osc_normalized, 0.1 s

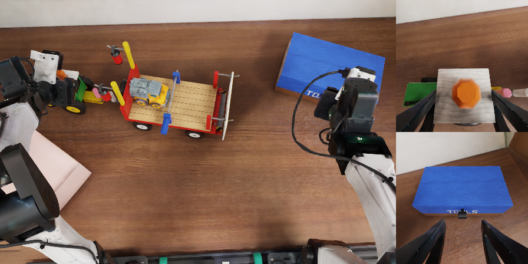R 379 -327 194, 75 -30 -58, -37 -93 -1, 45. L 480 369 120, 70 -14 -70, -18 -98 1, 61. Camera 23 28 898, 36 -2 -93, -4 -100 0

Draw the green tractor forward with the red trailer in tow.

[0.000, 0.000, 0.000, 0.000, 0.000, 0.000, 0.08, 0.000, 0.000, 0.000, 0.000, 0.000, 0.000, -0.19]
